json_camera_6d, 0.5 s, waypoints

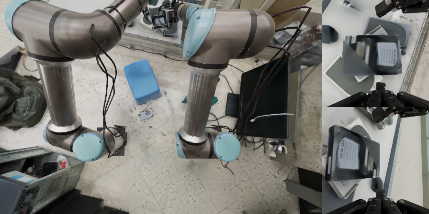R 67 -623 810, -30 -65 70, -11 -70 -70, 0. L -87 -599 813, 24 11 96, 19 97 -16, 1. Camera 838, 0 -16 -99
{"right": {"position": [0.067, -0.623, 0.810], "rotation": [-0.947, 0.290, -0.136, -0.114, -0.703, -0.702], "gripper": 0.000}, "left": {"position": [-0.087, -0.599, 0.813], "rotation": [0.953, -0.220, -0.210, 0.188, 0.969, -0.160], "gripper": 0.001}}

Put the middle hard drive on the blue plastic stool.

{"right": {"position": [0.063, -0.622, 0.823], "rotation": [-0.945, 0.298, -0.136, -0.113, -0.685, -0.720], "gripper": 0.000}, "left": {"position": [-0.087, -0.602, 0.819], "rotation": [0.952, -0.223, -0.211, 0.193, 0.969, -0.153], "gripper": 0.000}}
